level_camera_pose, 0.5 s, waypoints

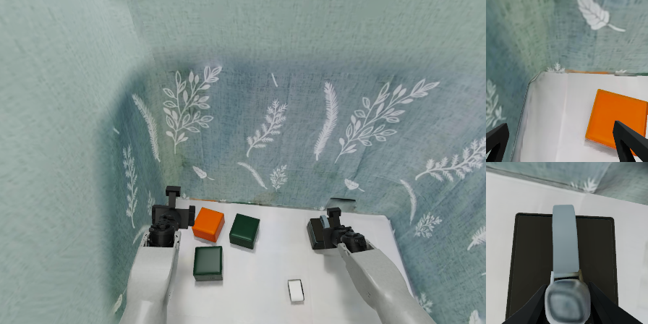R 334 879 410, 0 81 58, 99 -7 10, 34. L -231 741 435, -8 63 77, 99 12 1, 89. Base. Camera 977, 0 75 66, 100 0 0
R584720352500581558599493510034 L442685359492563577599512501089 B500500500

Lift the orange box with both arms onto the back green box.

R584720353500581559599493510060
